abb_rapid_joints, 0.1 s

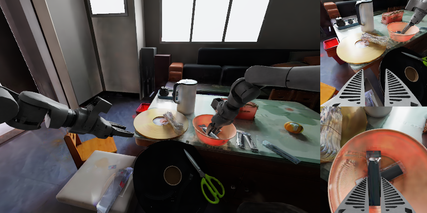R joints 56 -53 -114 -83 117 -56 -18, 640 -274 49, 36 10 -93, 29 -96 0, 32. L joints 55 80 -19 -131 -83 57 -10, 508 177 158, 56 -52 -64, -69 -72 -3, 56. Base. Camera 31 23 531, 89 0 -45, 0 -100 0
T_ROB_R: MoveAbsJ [55.9,-53.2,-114.4,-82.7,117.3,-56.2,-17.7], vmax, fine, tool0;
T_ROB_R: g_MoveTo 32.2;
T_ROB_L: MoveAbsJ [54.6,79.7,-18.6,-130.8,-83.0,56.7,-9.5], vmax, fine, tool0;
T_ROB_L: g_MoveTo 56.2;
Set_base [0.0,0.0,0.0];

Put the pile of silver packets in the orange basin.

T_ROB_R: g_MoveTo 0.0;
T_ROB_L: MoveAbsJ [62.1,75.3,-26.8,-130.3,-75.2,58.6,-16.8], vmax, fine, tool0;
T_ROB_L: g_MoveTo 58.1;
